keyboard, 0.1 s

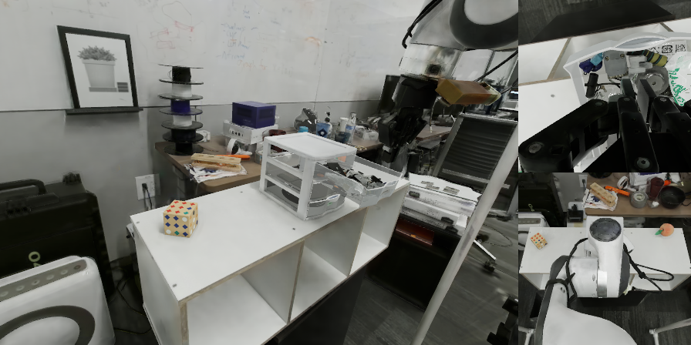R 299 163 522, -5 99 10, -88 1 -48, 11. Camera 365, 3 39 92, 100 -8 0

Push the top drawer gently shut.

> d6 f2 s9 i1 q1 j1 x11
